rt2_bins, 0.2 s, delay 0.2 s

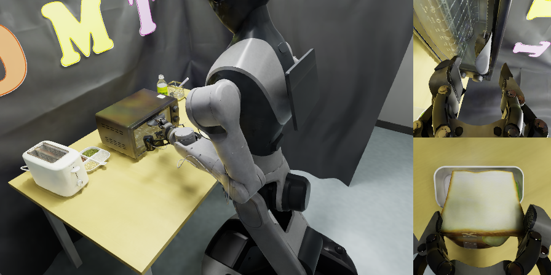R 252 -141 86, 35 49 -79, 89 -43 13, 108. L 421 18 177, 91 -36 -20, 21 0 98, 50. Camera -331 814 872, 43 -69 -58, -85 -52 0

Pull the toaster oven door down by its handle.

0 128 117 128 129 128 128 41 128 128 128 128 128 128 149
